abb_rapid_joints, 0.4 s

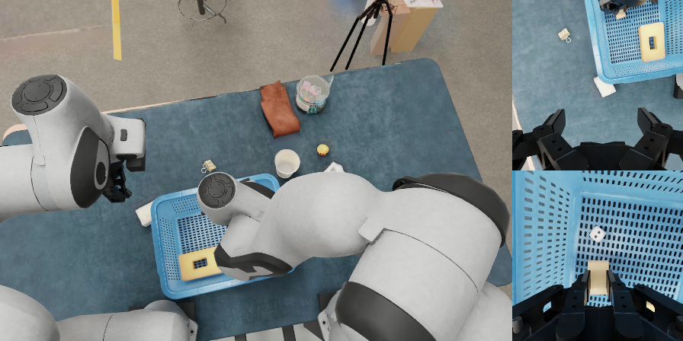R joints 17 6 30 -155 -15 162 89, 271 61 70, 4 0 -100, -96 -29 -4, 18. L joints 0 -41 1 -154 0 113 45, 329 256 314, -1 -1 -100, -100 -2 1, 85. Camera 74 -3 1058, 31 -2 -95, -6 -100 0
T_ROB_R: MoveAbsJ [16.9,6.3,29.6,-155.0,-15.1,161.9,88.9], vmax, fine, tool0;
T_ROB_R: g_MoveTo 18.4;
T_ROB_L: MoveAbsJ [0.3,-40.5,1.0,-154.2,0.1,113.4,45.1], vmax, fine, tool0;
T_ROB_L: g_MoveTo 84.9;

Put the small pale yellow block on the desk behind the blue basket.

T_ROB_R: MoveAbsJ [13.2,-4.2,31.7,-152.2,2.5,150.3,64.5], vmax, fine, tool0;
T_ROB_R: g_MoveTo 0.0;
